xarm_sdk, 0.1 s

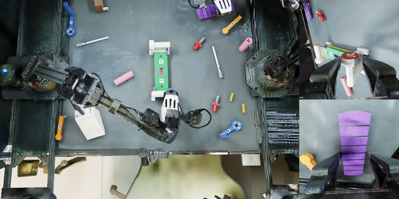R 302 -263 27, 1 0 -100, 97 24 1, 54. L -94 -53 71, 70 -18 -69, -70 0 -71, 38. Camera -291 28 1039, 18 1 -98, -1 -100 -1
right.set_servo_cartesian([302.2, -262.7, 27.0, 179.3, 0.3, 104.1])
right.set_gripper_position(725)
left.set_servo_cartesian([-94.4, -52.9, 70.8, -134.0, -7.4, -97.7])
left.set_gripper_position(521)

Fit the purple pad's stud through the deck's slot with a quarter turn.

right.set_servo_cartesian([302.3, -262.7, 27.0, 179.3, 0.2, 104.2])
right.set_gripper_position(165)
left.set_servo_cartesian([-92.9, -52.0, 67.8, -134.1, -6.9, -97.4])
left.set_gripper_position(0)
